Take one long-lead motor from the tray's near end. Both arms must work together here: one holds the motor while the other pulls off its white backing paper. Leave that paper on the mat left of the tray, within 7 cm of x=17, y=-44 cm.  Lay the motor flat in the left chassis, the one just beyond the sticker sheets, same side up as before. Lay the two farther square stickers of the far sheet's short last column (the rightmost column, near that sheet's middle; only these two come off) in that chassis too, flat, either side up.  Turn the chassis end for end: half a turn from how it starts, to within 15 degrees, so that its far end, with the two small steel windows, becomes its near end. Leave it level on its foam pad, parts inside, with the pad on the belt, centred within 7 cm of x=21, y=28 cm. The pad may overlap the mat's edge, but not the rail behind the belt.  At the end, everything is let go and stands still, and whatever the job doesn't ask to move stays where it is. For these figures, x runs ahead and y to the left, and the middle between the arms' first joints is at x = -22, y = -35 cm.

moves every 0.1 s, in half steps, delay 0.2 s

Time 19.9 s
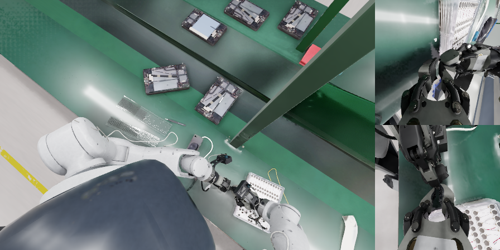C574 R549746248436565541566519573008e560640188 L549745248567565463556424468001e428699284

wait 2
L496504502
L493508503
L488514507
L486520507
L488516507
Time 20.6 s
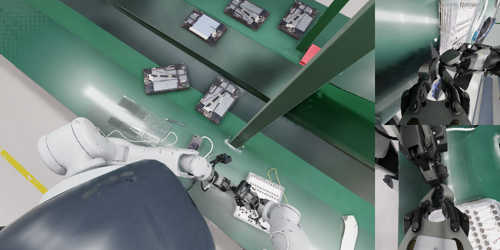C574 R549746248436565541566519573008e560640188 L548746248567564463556423468001e427699284

L496512509502498504500
L501512513504498505500
L504510512505500503500
L505508511505500503500
L502508508504500505500
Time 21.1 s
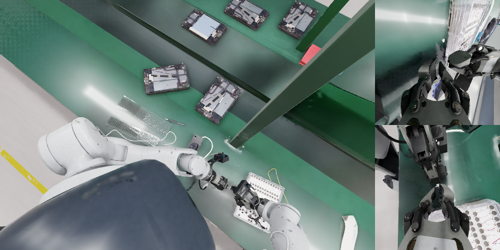C574 R549746248436565541566519573008e560640188 L546750250565567464558426468001e426699285

L501508506
L504506505503502502500
L504506505
L504504505503500502500
L502506504
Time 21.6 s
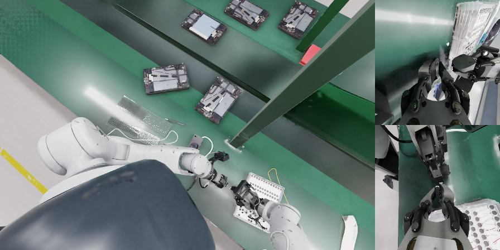C574 R549746248436565541566519573008e560640188 L546752252563570466561429466001e428699286

L503504502501500503500
L502504504
L502500504502500501500
L502502501504500505500
L502504501506500506500
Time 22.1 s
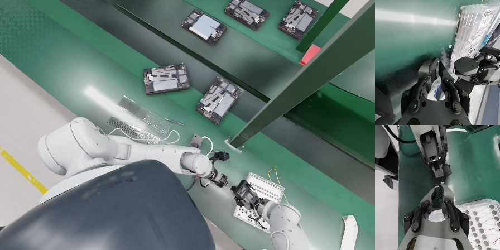C574 R549746248436565541566519573008e560640188 L546754253561572467563431465001e430699286

L504504498506502506500
L503506499504502508500
L504504501504502508500
L503504499506500506500
L504500498e506500487
